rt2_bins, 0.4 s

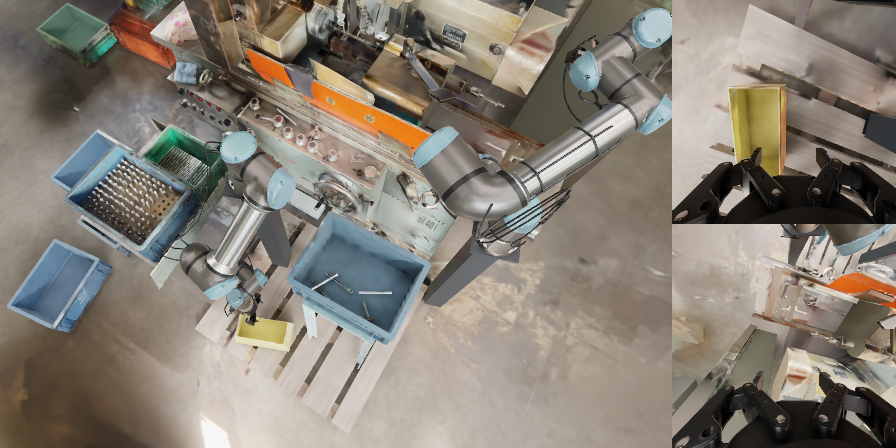R 368 -500 728, 47 -2 -88, 2 100 -1, 88. L -344 429 -438, 2 -18 -98, 100 8 0, 87. Camera -614 -31 1658, 36 9 -93, 24 -97 0

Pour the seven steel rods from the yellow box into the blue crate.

1 128 128 128 128 128 128 0 128 128 128 128 128 128 0
